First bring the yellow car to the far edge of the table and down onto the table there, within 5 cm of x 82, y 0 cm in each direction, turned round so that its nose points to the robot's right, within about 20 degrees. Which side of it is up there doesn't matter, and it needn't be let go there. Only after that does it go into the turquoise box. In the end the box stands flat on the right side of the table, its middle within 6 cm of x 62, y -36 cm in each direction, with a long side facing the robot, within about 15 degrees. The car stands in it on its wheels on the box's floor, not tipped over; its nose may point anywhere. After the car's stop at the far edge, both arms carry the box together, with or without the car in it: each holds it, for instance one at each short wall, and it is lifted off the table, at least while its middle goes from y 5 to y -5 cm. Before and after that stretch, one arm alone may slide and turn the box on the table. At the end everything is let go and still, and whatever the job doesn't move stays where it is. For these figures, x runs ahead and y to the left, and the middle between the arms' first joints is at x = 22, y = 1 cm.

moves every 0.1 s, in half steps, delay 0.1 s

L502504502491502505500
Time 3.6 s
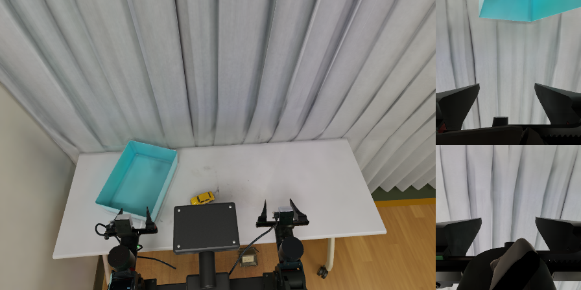C556 R549717336497507600400507497084 L424719329494507600400502494085

L504506502483504510500
L511510507474508519500
L517516510468510523500
L523526514465512527500
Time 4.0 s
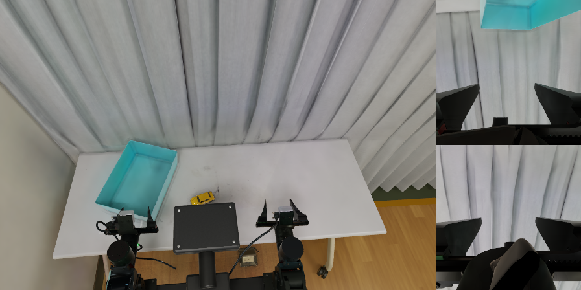C556 R549717336497507600400507497084 L426721330498522597400493499085

L522530516465512527500
L528538521465514525500
L534540524468516523500
L539544528470518523500
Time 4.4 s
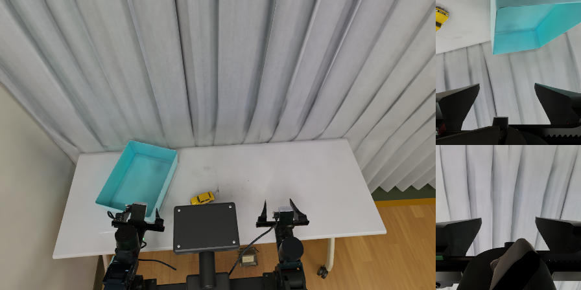C556 R549717336497507600400507497084 L432730333502546589403479513085

L543542534472518521500
L530524525482512514500
L530524525485512513500
L537534532480516514500
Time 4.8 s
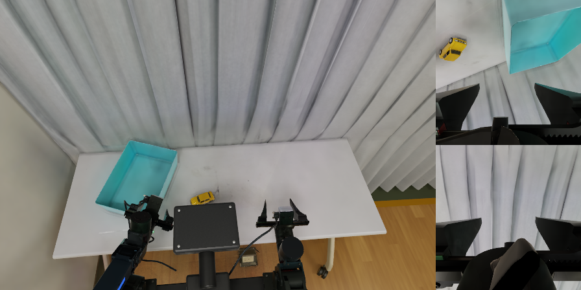C556 R549717336497507600400507497084 L439737338505560580407472526085

L532530525483514510500
L534530526483516508500
L541538530479522510500
L534532524483518508500
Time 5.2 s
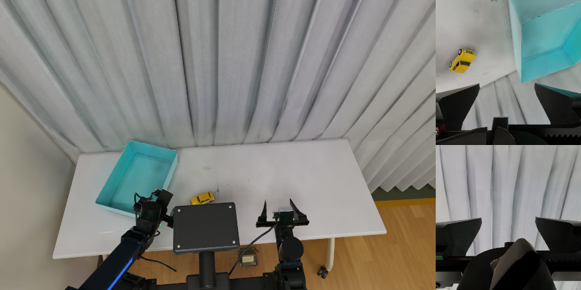C556 R549717336497507600400507497084 L445745343508572569413471540085

L536534524481520508500
L543542529477524508500
L536536520481520506500
L536538518479522506500
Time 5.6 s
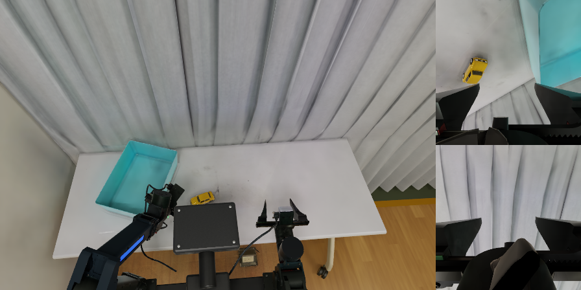C556 R549717336497507600400507497084 L452752347512580559421472554085

L542544524475526508500
L534538518479520504500
L531536509479522504500
L531536511478524504500
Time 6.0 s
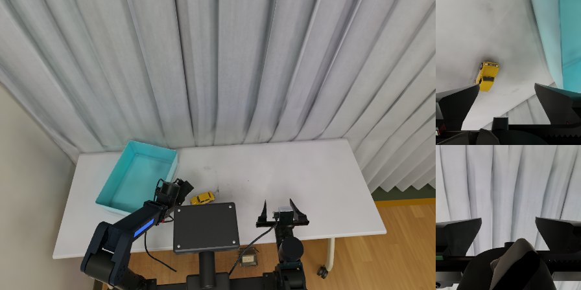C556 R549717336497507600400507497084 L458758352515587547429477566085

L527532511479522504500
L524530504480522502500
L522526502480524500500
L518526502480522500500
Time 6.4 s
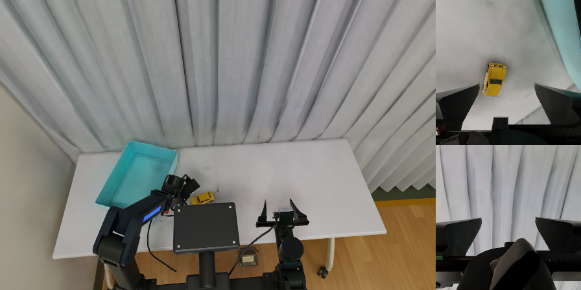C556 R549717336497507600400507497084 L463762355519592534439484578085

L512520499484516500500
L510518497484516500500
L510518497482520498500
L510518497480522498500
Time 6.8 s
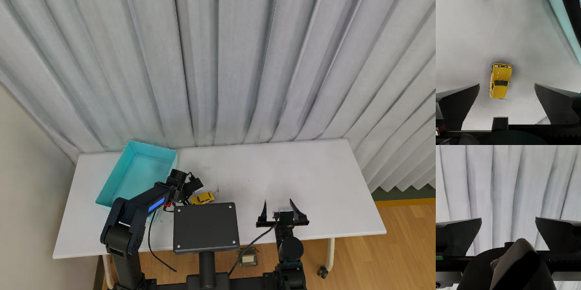C556 R549717336497507600400507497084 L465765356522594525448490585085

L511518493482518498500
L509516491482520498500
L509514491480522496500
L505512490484516496500
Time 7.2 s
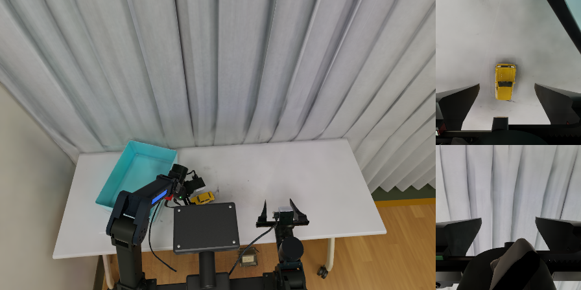C556 R549717336497507600400507497084 L466766357525596514458498591085

L503510488490508497500
L503508488492504499500
L503508492494502497500
L503508492
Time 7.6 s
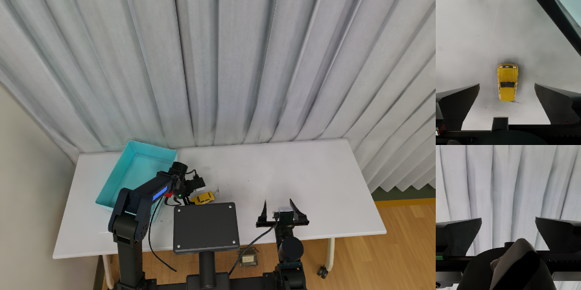C556 R549717336497507600400507497084 L466767357525596511461500592085

L503508490
L501506492
L501504494
L500504496
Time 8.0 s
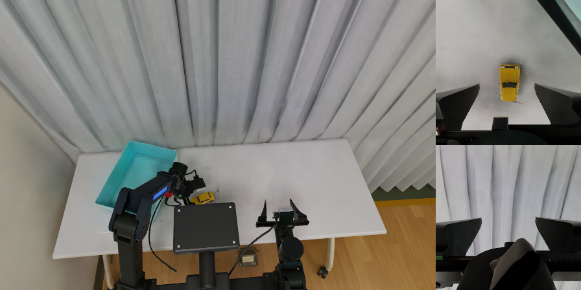C556 R549717336497507600400507497084 L467767356527596509461502592085

hold
hold
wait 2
L517514508
L535528516
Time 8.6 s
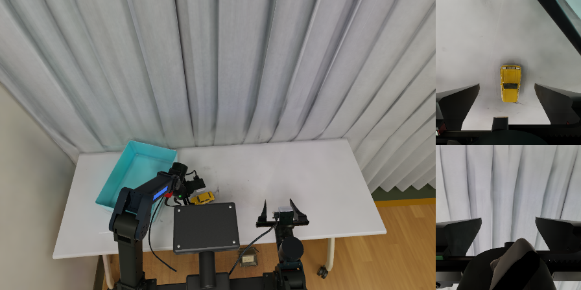C556 R549717336497507600400507497084 L467768356527596508461503592085

L544538521
L542534522
L532528521
L524524519
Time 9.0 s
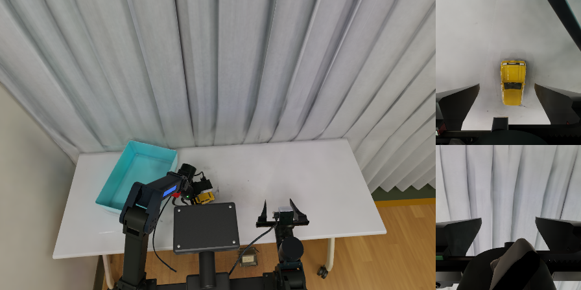C556 R549717336497507600400507497084 L475776358527596507463504593085

L518520516
L517516514
L509508511
L505508509
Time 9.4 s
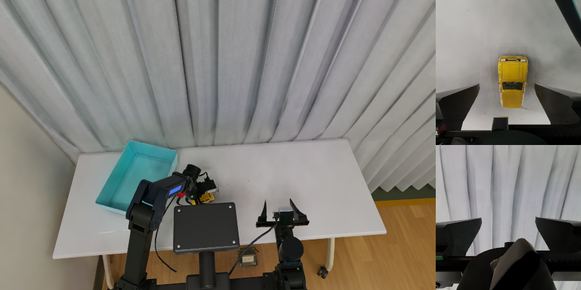C556 R549717336497507600400507497084 L478779359527596507462504593085

L503510508
L505514509
L505514509
L505514509
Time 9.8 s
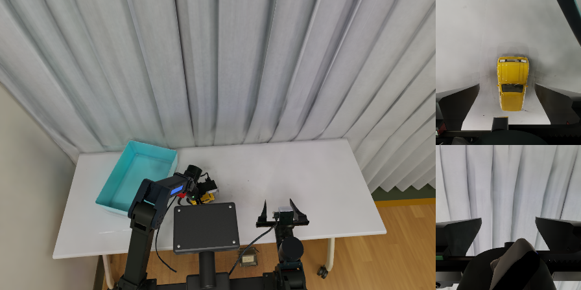C556 R549717336497507600400507497084 L479781360527596507462504593085

L503508508502498502460
L501502506502498502460
L499498506502498502460
L500500504502498502473
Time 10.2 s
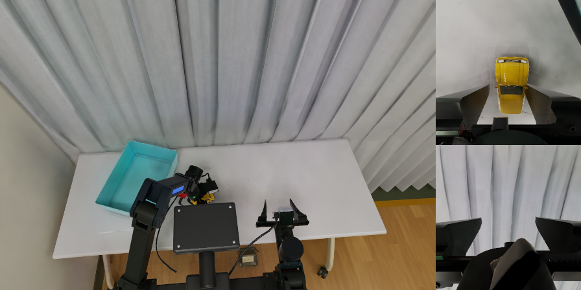C556 R549717336497507600400507497084 L479782360527596507462503592044

L502500502502498500483
L502500502502498500483
L500500502502500500483
hold
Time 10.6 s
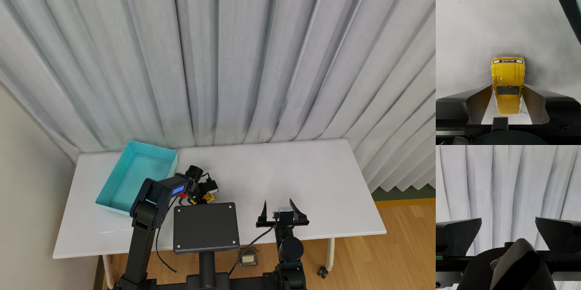C556 R549717336497507600400507497084 L479782360527596508461503592044

hold
hold
hold
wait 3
L500488500500498502490
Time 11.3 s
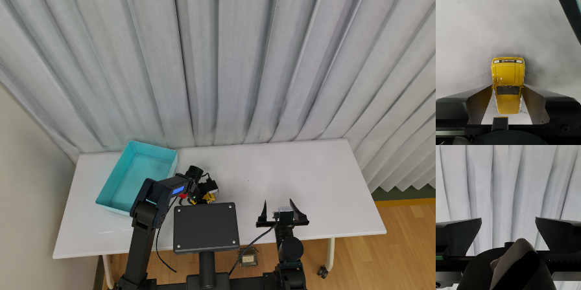C556 R549717336497507600400507497084 L479783360527596508461503592044

L500478502
L500460502498484502490
L501444506498472500490
L503448512498460500490
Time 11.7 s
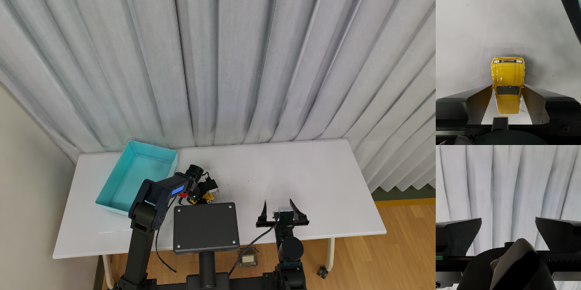C556 R549717336497507600400507497084 L478777360523597509454502589044

L501460514496456500490
L496480516496454500490
L496488520498454498490
L495492528500452498490
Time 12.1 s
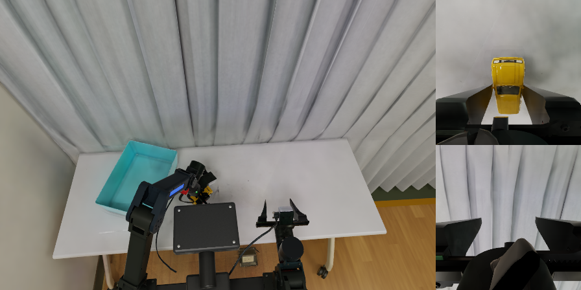C556 R549717336497507600400507497084 L477773363519597513432503574044

L497494532500452498490
L494496538500452498490
L492500537500452498490
L490500541500452498490
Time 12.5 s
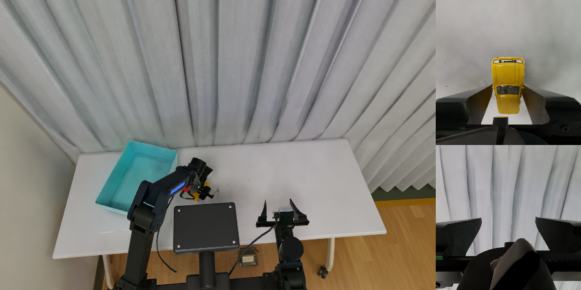C556 R549717336497507600400507497084 L476772368514597519414503552044

L490498543502452496490
L490498541502454496490
L490498541502454496490
L492500543502452496490
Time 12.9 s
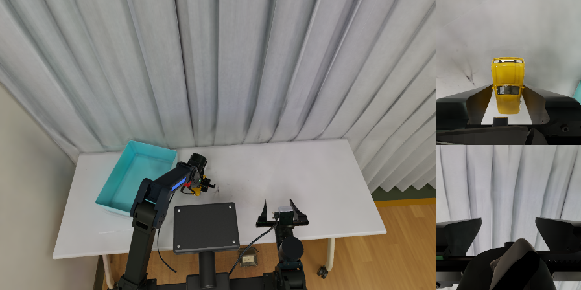C556 R549717336497507600400507497084 L475772375510597523404504526044

L492500543504452496490
L494500544504452496490
L494500544504452496490
L494500544507452495490
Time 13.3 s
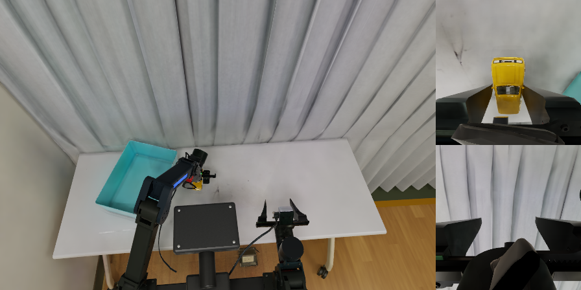C556 R549717336497507600400507497084 L474772383505596527400505498044

L492500541507452495490
L492498543509452495490
L494498544509452495490
L494500544509452495490
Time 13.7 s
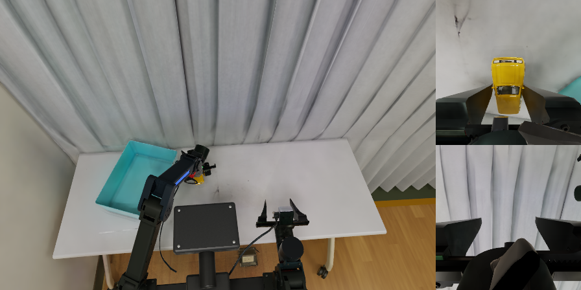C556 R549717336497507600400507497084 L474772390500595532405510471044

L492500543509454495490
L492500543509454495490
L494500544511454495490
L494500542511452493490
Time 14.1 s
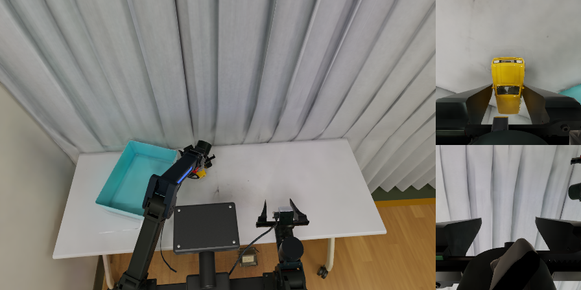C556 R549717336497507600400507497084 L474773397495593536417516447044

L494502542511452493490
L496500540511454493490
L498502538513454493490
L499502534513454493490
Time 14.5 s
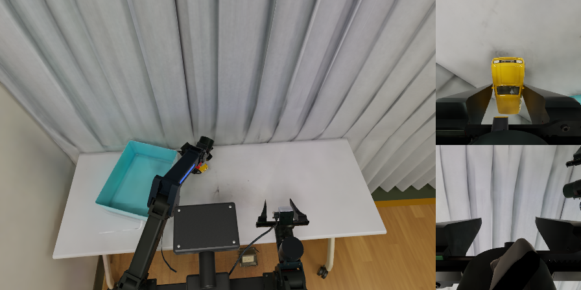C556 R549717336497507600400507497084 L475773405490591540435524428044

L497502532513454493490
L497504526513456493490
L498506522515456493490
L496514518515456491490
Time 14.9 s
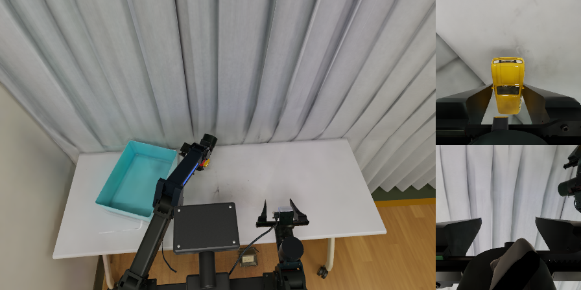C556 R549717336497507600400507497084 L476773410484589544457534416044

L494520516515454491490
L495524514515458491490
L493524507513464493490
L493520505513472495490
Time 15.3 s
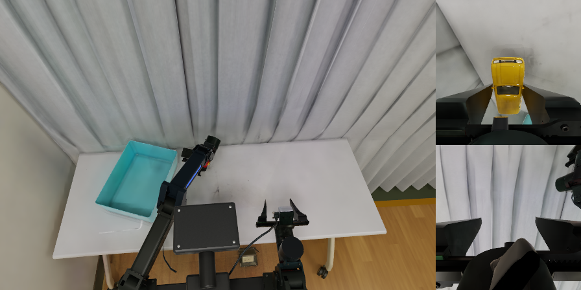C556 R549717336497507600400507497084 L477778411479587546481542411044

L493512507510480499490
L491510505510484499490
L491508507510484499490
L493510505510482499490
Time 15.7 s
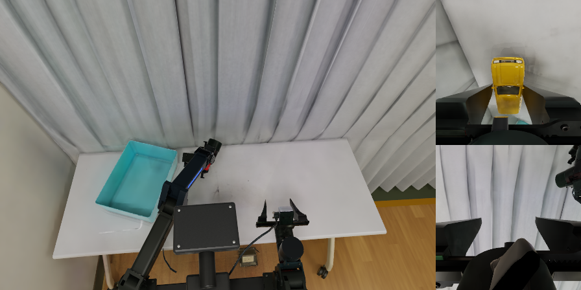C556 R549717336497507600400507497084 L477780412477585548491547412044

L496512504506488499490
L496514504504494500490
L496514502
L498514502
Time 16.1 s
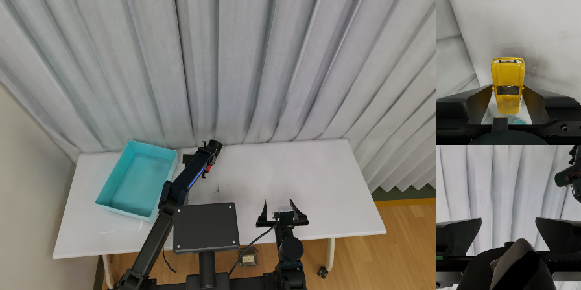C556 R549717336497507600400507497084 L476780412474583549496550414044

L498514502
L498514502
L498512502
L498512502
L498512502
L498512502
L498500502
L498486502
L496450500498500500490
L494418497496500502490
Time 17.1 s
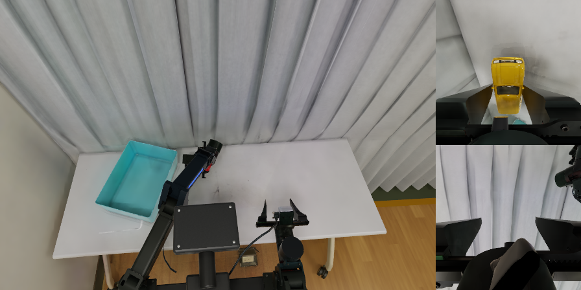C556 R549717336497507600400507497084 L476779412475584548496549413044

L483386492493502505490
L470380483489502507490
L449402465481504510490
L438410458477506512490
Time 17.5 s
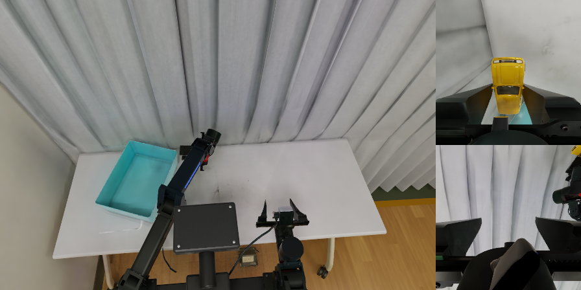C556 R549717336497507600400507497084 L473760411476586545495545411044

L432432457479508510490
L430454457483508508490
L438476460485506509490
L443476468493508505490
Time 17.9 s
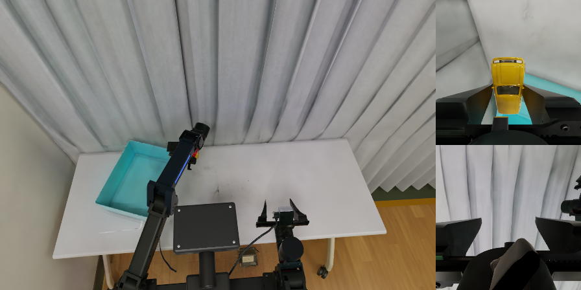C556 R549717336497507600400507497084 L461752402474591533491531406044

L441478470493508505490
L434484461491508505490
L450484477496504504490
L452482477496506504490
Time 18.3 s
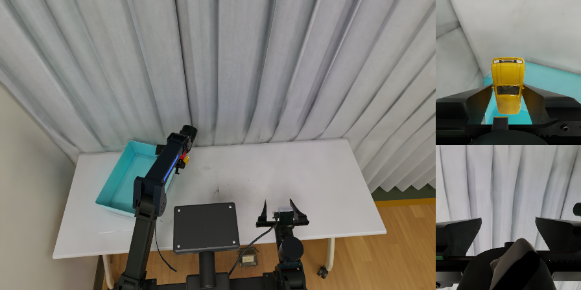C556 R549717336497507600400507497084 L450751396474592528488526404044

L447484469493508505490
L436484459489508505490
L448482477493504505490
L448484475493506505490
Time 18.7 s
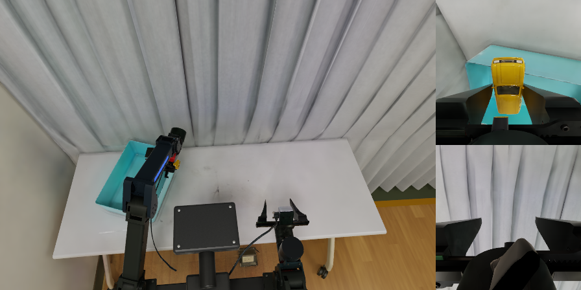C556 R549717336497507600400507497084 L440751390474594524486521403044

L445486464491508505490
L434484457489508505490
L446482474493504505490
L450484473493506505490
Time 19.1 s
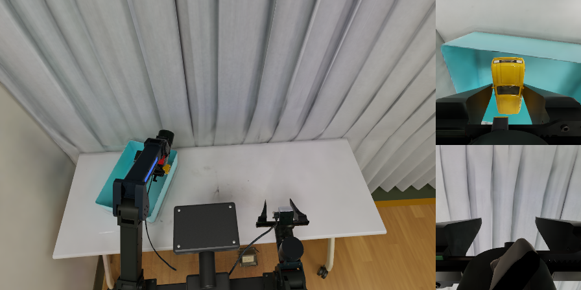C556 R549717336497507600400507497084 L430751384474595519483515403044

L448488463489508505490
L436486457487508505490
L424484458489506507490
L428486455489508505490
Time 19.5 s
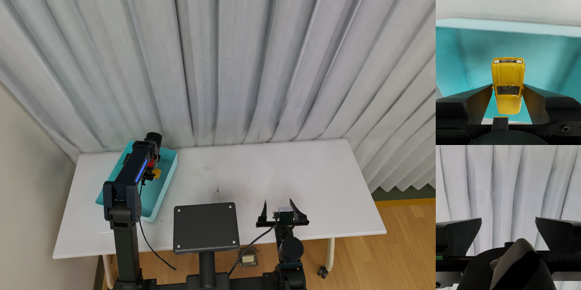C556 R549717336497507600400507497084 L420751377474596513479508402044

L453486469492506503490
L462492478496506504490
L464500476496506504490
L470520479
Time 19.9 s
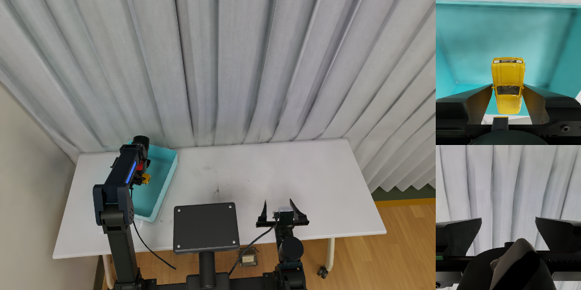C556 R549717336497507600400507497084 L412752372474596509476503403044

L473536487
L486552495
L494562501
L498552502
